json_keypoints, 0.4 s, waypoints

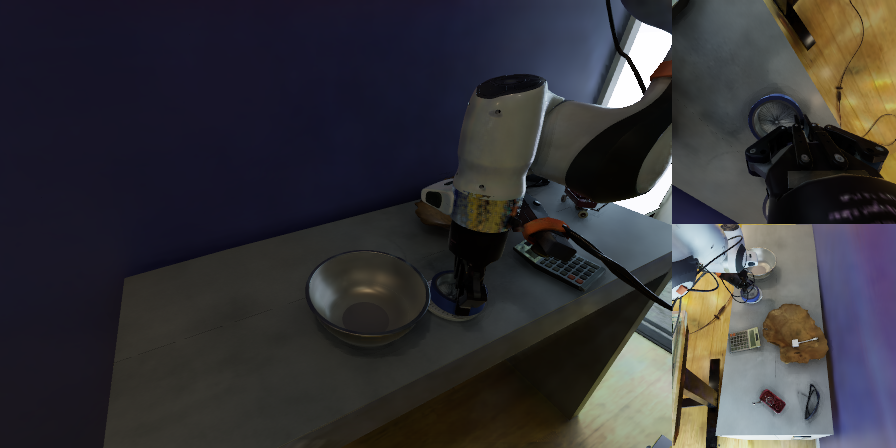R 370 391 31, -2 -2 -100, -75 66 1, 11. Camera 138 763 436, 74 -43 -53, -51 -86 -2
{"arm": {"points": [372.2, 392.6, 151.2, 381.5, 380.5, 31.1, 358.0, 401.1, 31.3]}}

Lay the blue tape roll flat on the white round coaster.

{"arm": {"points": [376.3, 399.0, 147.8, 393.1, 383.0, 27.8, 358.6, 413.9, 27.8]}}
